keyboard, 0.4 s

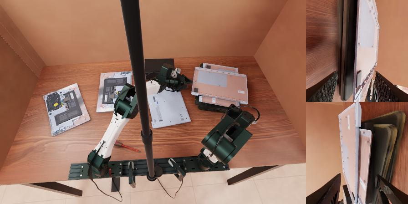R 408 800 473, 25 38 89, -8 93 -37, 47. L 202 815 659, 92 36 16, 37 -92 -7, 54. Camera 906, -1 84 55, 100 2 0

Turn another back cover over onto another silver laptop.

R> x1 L> f1
